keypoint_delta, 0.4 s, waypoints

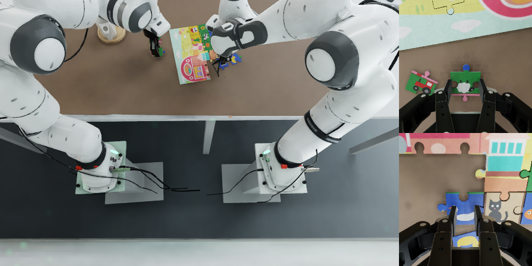R 118 891 674, 0 100 1, -20 -1 98, 26. L -186 882 716, 0 100 -1, 4 -1 -100, 49. Camera 913, 1 94 33, 100 -1 0

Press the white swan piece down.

R499512502502500492499501501 L499498498501500510501499494
